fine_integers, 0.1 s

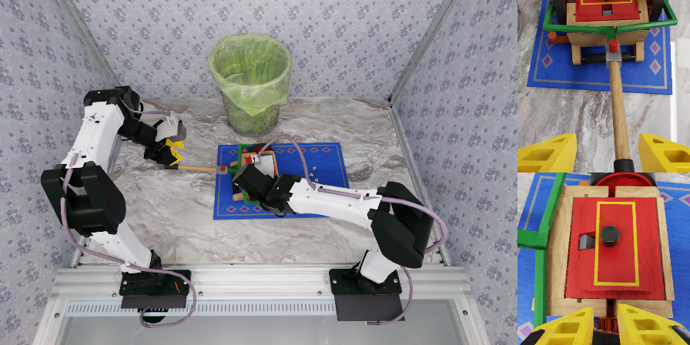R 275 -7 123, 65 11 -75, 14 -99 -2, 15. L 333 235 211, 4 -63 -78, -100 -8 1, 39. Camera -112 -2 853, 50 0 -87, 0 -100 -1
27454,-673,12296,-28673,-1959,-10798,1525,33343,23546,21056,19130,-17534,6600,3943

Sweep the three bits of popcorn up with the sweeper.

23278,-2763,12104,-28894,-1705,-10982,610,33331,23531,21079,19126,-17540,6607,3960
